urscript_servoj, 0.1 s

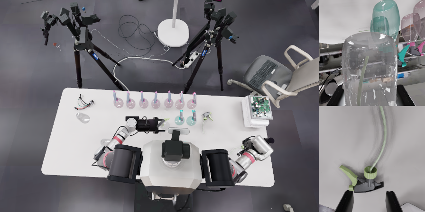R joints -8 -32 -52 -72 -27 81 94, 148 -610 88, 7 -11 -99, 82 57 0, 42. L joints -15 35 -26 -94 109 50 17, 257 35 185, 12 -94 -31, 99 8 14, 65. Camera -6 52 1386, 32 2 -95, 5 -100 0
servoj([-0.1455, -0.5502, -0.9026, -1.2532, -0.4701, 1.4141, 1.6394]) # right
rq_move(133) # right
servoj([-0.2591, 0.6137, -0.4552, -1.6423, 1.8972, 0.8672, 0.2966]) # left
rq_move(66) # left

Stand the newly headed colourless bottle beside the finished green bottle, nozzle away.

rq_move(132) # right
servoj([-0.2595, 0.5569, -0.5018, -1.6304, 2.0064, 0.6749, 0.3812]) # left
rq_move(184) # left
